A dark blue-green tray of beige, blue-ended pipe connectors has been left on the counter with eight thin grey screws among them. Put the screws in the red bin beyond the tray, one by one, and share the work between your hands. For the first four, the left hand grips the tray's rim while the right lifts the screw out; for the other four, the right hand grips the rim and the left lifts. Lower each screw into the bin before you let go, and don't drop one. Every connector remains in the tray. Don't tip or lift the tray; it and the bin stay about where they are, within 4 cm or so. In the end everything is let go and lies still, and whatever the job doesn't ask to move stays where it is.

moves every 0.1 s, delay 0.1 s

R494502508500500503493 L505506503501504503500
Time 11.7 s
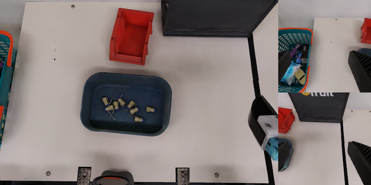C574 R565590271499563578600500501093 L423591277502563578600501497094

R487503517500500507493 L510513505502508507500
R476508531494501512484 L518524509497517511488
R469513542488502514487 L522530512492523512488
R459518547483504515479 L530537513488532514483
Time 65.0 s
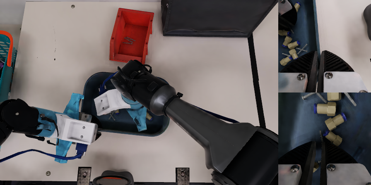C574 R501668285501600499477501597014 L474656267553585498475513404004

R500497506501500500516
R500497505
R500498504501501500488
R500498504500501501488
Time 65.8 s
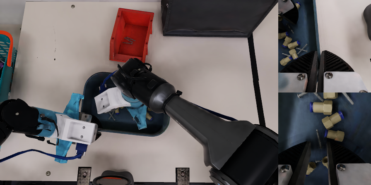C574 R501669286501600499477501597024 L474656267553585498475513404004

R502507501
R503507500
R503507500
R503507500
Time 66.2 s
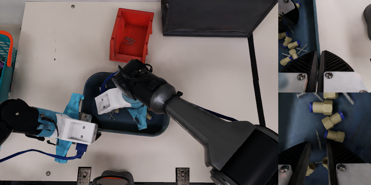C574 R501669286501600500477500597024 L474656267553585498475513404004

R503507501500500499475
R503507501500500499475
R502507501500500500489
R502507502
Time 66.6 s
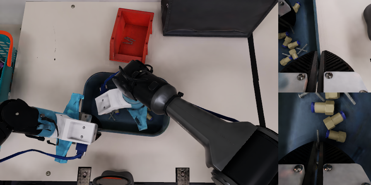C574 R501669286500600499477501597003 L474656267553585498475513404004

R502507502
R502507502
R502507502
R502507502
R502507502
R502507502
R502507502
R502507502
R502507502
R502507502
R502497502
R502487502501500500497
R502469506504502503497
R500451512507503507497
R499442533511510511497
R499443551513516513497
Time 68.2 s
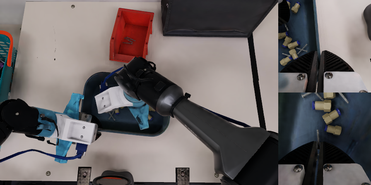C574 R501663286499600502477498597003 L474656267553585498475513404004

R501453565513519513497
R502461571513519513497
R502473574512518511497
R501484577510517509497
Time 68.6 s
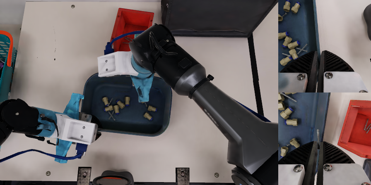C574 R502647307486597519498481598003 L474656267553585498475513404004

R500493579510516509497
R500498580510516509497
R498513569506513506497
R495527559503509503497
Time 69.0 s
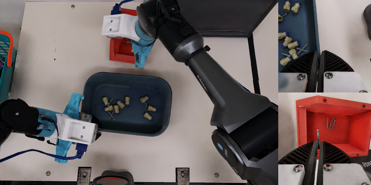C574 R502648332483594530517473595003 L474656267553585498475513404004

R493534540500505501497
R494537525498503500497
R496527516498502499497
R497518513
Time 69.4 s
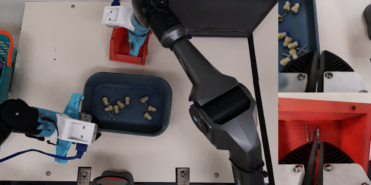C574 R500662344485594530521474594003 L474656267553585498475513404004

R499505509
R500497507
R500492507
R500491507
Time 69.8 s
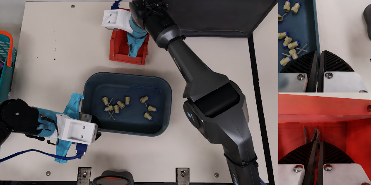C574 R500667344486595528521476595003 L474656267553585498475513404004

R501492506
R501493505
R501493506
R501493506
R501493506
R501493505
R501493505
R501494505
R501494505
R501494505
R501494504
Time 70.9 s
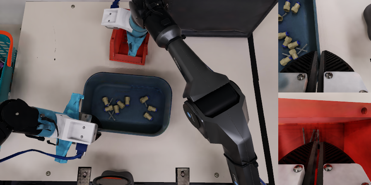C574 R499666345485595529522475594003 L474656267553585498475513404004

R502495504
R502496503
R501496503
R501496503
R501496503
R501496503
R501496503
R501496503
R500497502
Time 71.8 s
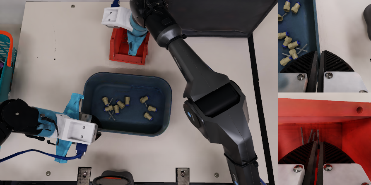C574 R500666346485595529522474594003 L474656267553585498475513404004

R500498501
hold
hold
R500498501500500500514
R500498501500500500508
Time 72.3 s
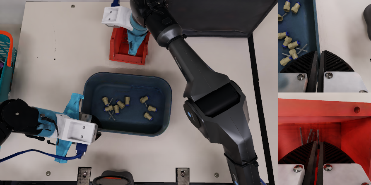C574 R500665346485594530522474594005 L474656267553585498475513404004

hold
hold
R501502498
R501502499
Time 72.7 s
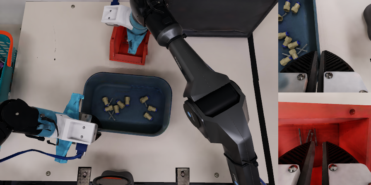C574 R499664347485594530523474594011 L474656267553585498475513404004

R502492496 L500500500500500500516
R504482493501500501500 L500500500500500500516
R507464487502500502500 L495491500500500500514
R509449483504500503500 L489482501
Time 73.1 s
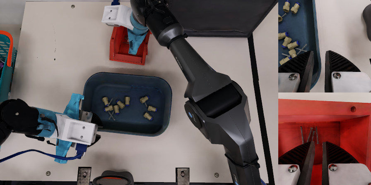C574 R500662345485594530523474594011 L474655267553585497474513404019

R514447469502499504500 L484467503500497500505
R519453454498497504500 L480459505499494501500
R523470440496495506506 L487471506493479502500
R523483433497494509506 L494486505487465503500
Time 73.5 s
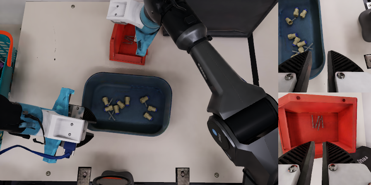C574 R506645334482593531523474594012 L471644268555584500478514403024

R522491430498494511508 L500499506483455503500
R520492431500494512505 L503502509484452504500
R515494430500494513507 L506503514485450504500
R512497429501494513505 L508503515486449503500
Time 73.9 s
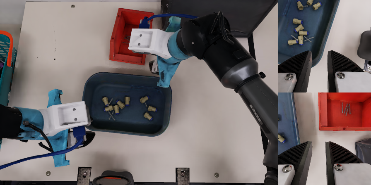C574 R514641310470592526520479596021 L472642267548587507523495403024

R505503427500493514508 L509503516486449503500
R500507427500493514506 L511504516486449503500
R494510430500494513508 L511506517486449503495
R491512434500494513506 L512506517486450503495
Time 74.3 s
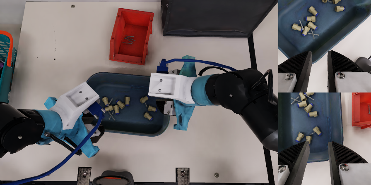C574 R517641288457588523516482597029 L475643269538592514566484426024

R490512443500495511506 L512506516486450503500
R490511450500495510500 L512506513486451503500
R491508463500497508500 L510506511486453504500
R493506472500497506500 L509506511487455504500
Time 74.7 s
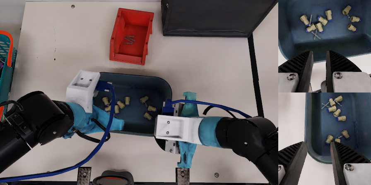C574 R514645267445581520513485598037 L481644273523596515596480483020

R495503484500498504500 L508506510489461504500
R497502492 L507506509490466503500
R498501496 L504505508493475503500
R498501497 L503505507495481502500
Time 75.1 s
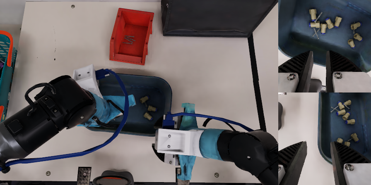C574 R513646262442579518511485598037 L485644276513599510595484528020

R499502497 L501504505498489502500
R499502497 L500504504499494502500
R499502497 L499504504500497501500
R499502497 L499504504
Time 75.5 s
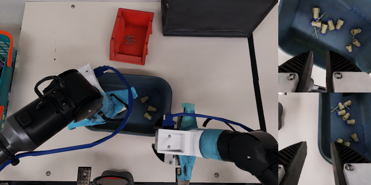C574 R513646262442579518511485598037 L486645276511599508591486539020

R499502497 L499504504
R499502497 L499504504
R499501498 L499504504
L498503503
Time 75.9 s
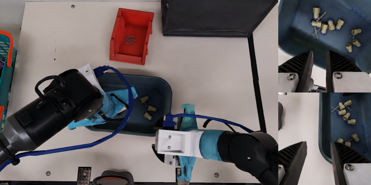C574 R513646261441579519511485598037 L486645276511599508591487540020

L498503503
L498503503
L498503503
L498503503
L498503503
L499502503
L499501502
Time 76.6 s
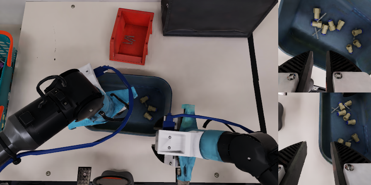C574 R513646261441579519511485598037 L485645277511599508591487540020

hold
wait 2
R496504501 L500507502499500502500
R493507502 L500514503498500503500
R487514504500501500494 L501525504496500505500
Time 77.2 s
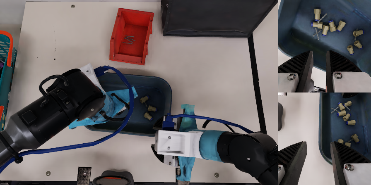C574 R513646261441579519511485598037 L485646277510599508591488540020

R483520505500501500494 L501532504494500506500
R482521506500501500492 L500533503494500506500
R483520506500501499495 L500531502495500505500
R487515505 L501523501496501503500
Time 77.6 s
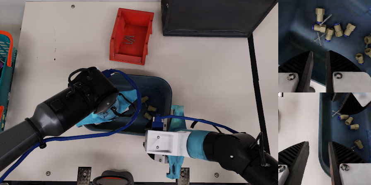C574 R507652263441578520511484598029 L485657277501600501591499541020

R490512504 L500518500497501503500
R495508502499500500492 L500511500
R498506501499500500492 L500505500
R500504500499500499495
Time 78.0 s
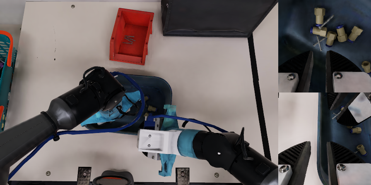C574 R504654264441578520512484598025 L485662278498600498591503541020

R501504501
R501504501
R501504501
R501503501499500499491
R501503501499500499491
